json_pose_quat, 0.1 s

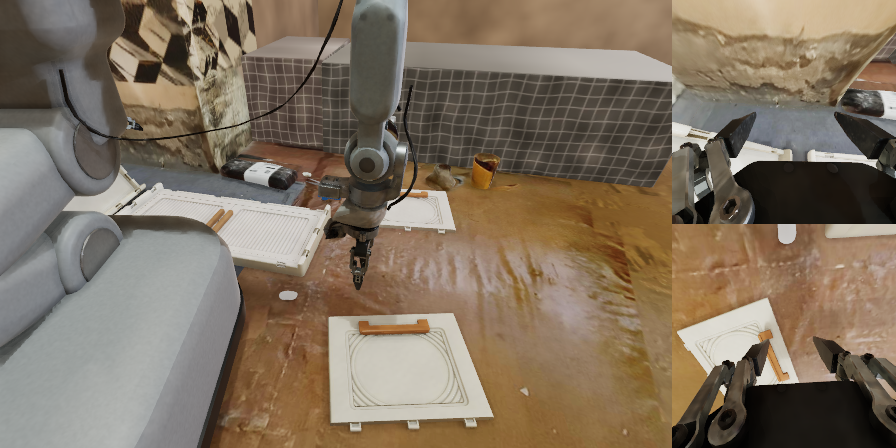R -26 -545 116, 3 2 -100, 98 -21 3, 64. L 547 212 238, 81 -11 -57, -15 -99 -2, 101. Camera -598 -498 666, 81 1 -58, 1 -100 0
{"right": {"position": [-0.026, -0.545, 0.116], "rotation": [0.004, 0.779, 0.626, 0.019], "gripper": 0.064}, "left": {"position": [0.547, 0.212, 0.238], "rotation": [0.025, 0.884, -0.070, 0.461], "gripper": 0.101}}

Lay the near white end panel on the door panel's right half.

{"right": {"position": [-0.050, -0.576, 0.116], "rotation": [0.004, 0.749, 0.663, 0.010], "gripper": 0.065}}
